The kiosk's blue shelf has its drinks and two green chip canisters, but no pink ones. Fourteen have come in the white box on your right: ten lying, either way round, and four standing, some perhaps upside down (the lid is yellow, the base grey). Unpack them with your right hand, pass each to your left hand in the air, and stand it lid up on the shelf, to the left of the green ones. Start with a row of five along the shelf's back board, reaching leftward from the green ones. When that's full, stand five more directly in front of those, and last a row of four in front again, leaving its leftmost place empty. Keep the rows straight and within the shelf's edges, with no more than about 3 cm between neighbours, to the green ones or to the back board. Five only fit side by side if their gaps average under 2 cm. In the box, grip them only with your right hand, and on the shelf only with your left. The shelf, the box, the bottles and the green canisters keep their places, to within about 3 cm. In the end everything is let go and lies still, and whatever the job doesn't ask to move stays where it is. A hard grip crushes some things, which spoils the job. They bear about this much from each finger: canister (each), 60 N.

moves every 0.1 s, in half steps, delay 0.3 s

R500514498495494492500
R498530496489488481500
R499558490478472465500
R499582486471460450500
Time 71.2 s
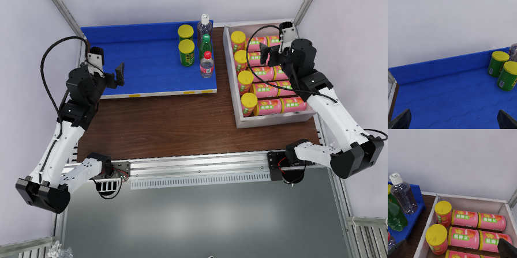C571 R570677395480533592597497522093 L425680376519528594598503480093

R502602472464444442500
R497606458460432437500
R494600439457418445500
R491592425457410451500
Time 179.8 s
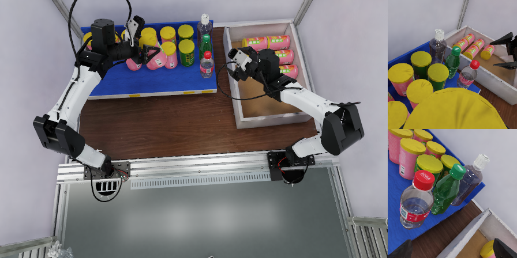C571 R539703396443539572555453569084 L460678392574543552564478426068

R689590492450490407500 L300546523496444532490
R690586474442484412500 L306566521494446532490
R689584452433478419500 L344612530492454528490
R689582434427474427500 L377650540490462523490
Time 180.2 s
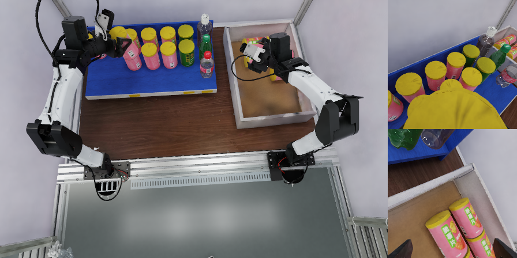C571 R563712408470564570536439571084 L431679401552549570584486447068

R667584423426470439500 L427662549495474520490
R650584418425470451500 L458660557497482516490
R601582426438472466500 L473624550501488512490
R564576442451478479500 L481584541505490510490
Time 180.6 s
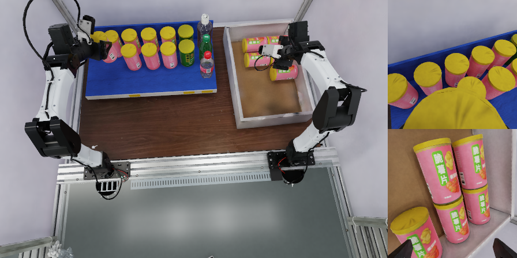C571 R592720410496585553512448584084 L410693406532556577594493467068

R527554452467484490500 L488538523509494509490
R513532461476490494500 L489514511507494509490
R506518462482494497500 L490512499504494506490
R506516464482498499500 L488516495500494506490
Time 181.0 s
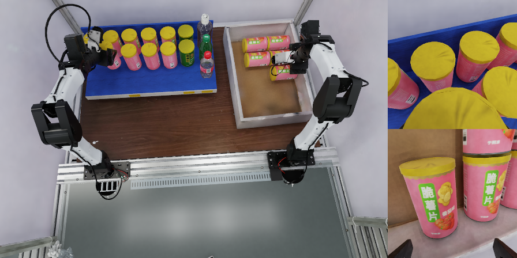C571 R608730406507594533496467594084 L407713413527559576595495471068

R506516464482500499500 L489522491496494506490
R506516464484500499500 L489524489494494506490
R506514468486500499500 L491522487494496506490
R504512476488500499500 L495514492496498504490
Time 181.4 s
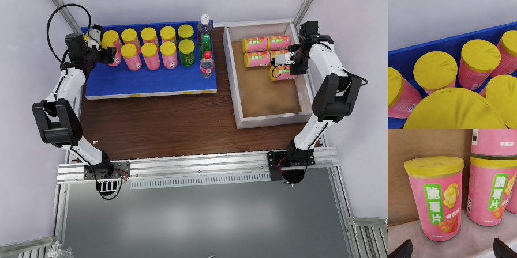C571 R608731405507595531492470595084 L407711415526555579596497471068

R501510482492500499500 L496506494
R499508488
R498506494
R498506496
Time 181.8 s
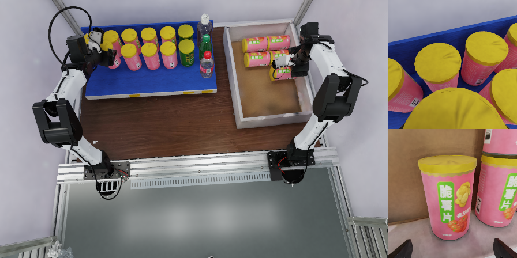C571 R609732402507596527492474596084 L406714414523557579596498473068

R498506496
R498506496
R498504498
hold
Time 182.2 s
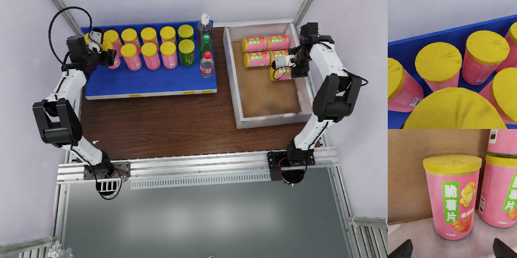C571 R609732401507597525492476597084 L406715414523558579596499473068

R500498504
R500498504
R500498504 L500496498
R500498504 L500496500
